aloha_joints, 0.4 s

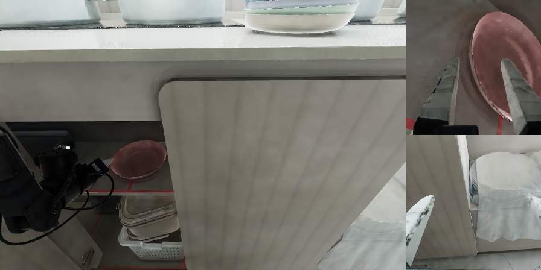R joints 0 -1 -1 2 -3 7, 124 -343 171, 100 -4 -9, -5 -99 -12, 99. L joints 3 128 -39 -70 -4 -35, 501 360 53, 92 1 -39, 23 -82 53, 42. Camera 81 40 461, 82 1 -57, 0 -100 -1
[0.053, 2.239, -0.678, -1.229, -0.072, -0.608, 0.42, -0.006, -0.017, -0.021, 0.038, -0.058, 0.128, 1.00]

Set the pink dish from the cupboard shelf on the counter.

[0.052, 2.267, -0.715, -1.224, -0.066, -0.611, 0.34, -0.006, -0.017, -0.021, 0.038, -0.058, 0.128, 1.00]
